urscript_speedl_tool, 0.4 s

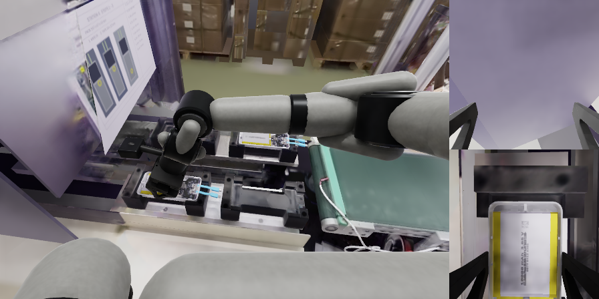R -145 447 310, -41 91 5, 13 0 99, 67. L -404 173 99, -25 32 91, -3 94 -34, 89. Base. Camera 676, 1 72 69, 100 -1 0

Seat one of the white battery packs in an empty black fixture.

speedl(in_tool([0.002, 0.002, 0.007, -0.01, 0.01, 0.00]), a=5) # right
rq_move(100) # right
speedl(in_tool([0.000, 0.000, 0.000, 0.00, 0.00, 0.00]), a=5) # left
rq_move(3) # left
set_base([0.000, 0.000, 0.000])
